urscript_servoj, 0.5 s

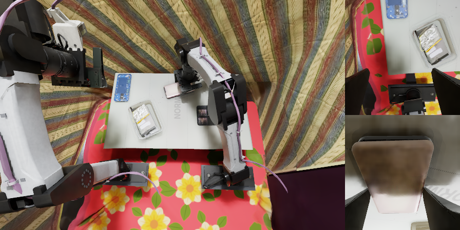R joints 23 138 118 -71 0 94, 413 -12 22, -2 0 -100, -94 -34 1, 72. L joints 10 85 112 -88 5 11, 274 269 306, 47 -1 -88, -3 -100 -1, 87. Camera 43 0 714, 30 3 -95, 3 -100 -2
servoj([0.4038, 2.4021, 2.0626, -1.2429, -0.0042, 1.6335]) # right
rq_move(44) # right
servoj([0.1751, 1.4886, 1.9461, -1.5400, 0.0939, 0.1885]) # left
rq_move(0) # left

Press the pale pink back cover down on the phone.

servoj([0.4030, 2.4063, 2.0751, -1.2501, -0.0042, 1.6328]) # right
rq_move(0) # right
